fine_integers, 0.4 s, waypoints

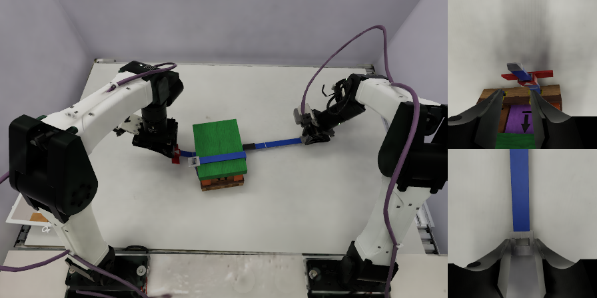R 399 -259 28, -8 59 -80, 98 18 3, 28. L 317 169 96, -13 18 -98, 99 -3 -13, 32. Camera 9 3 706, 45 1 -89, 2 -100 -1
39939,-25940,2750,-16674,-20093,-5815,2804,31669,16890,9646,-21085,-20205,-528,3219

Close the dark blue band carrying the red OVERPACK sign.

39546,-26908,2572,-16986,-20105,-5359,2251,32430,18275,9073,-20302,-20425,-1591,3238
